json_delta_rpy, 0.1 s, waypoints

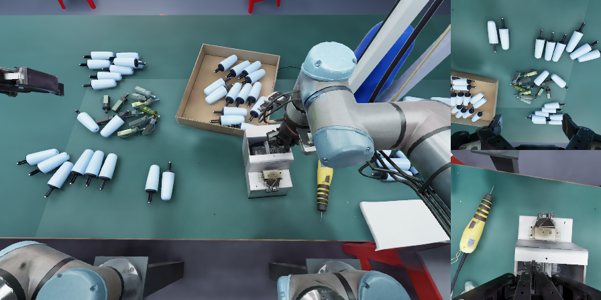R 366 -162 187, 0 0 -100, -14 99 0, 2. L 376 370 414, 48 -2 -88, 1 100 -2, 88. Camera 86 0 757, 43 1 -90, 1 -100 -1

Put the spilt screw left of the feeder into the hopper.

{"right": {"position": {"x": 24.8, "y": 5.8, "z": -33.3}, "rotation": {"roll": 0.0, "pitch": -0.1, "yaw": -2.2}, "grip": 0.00}}
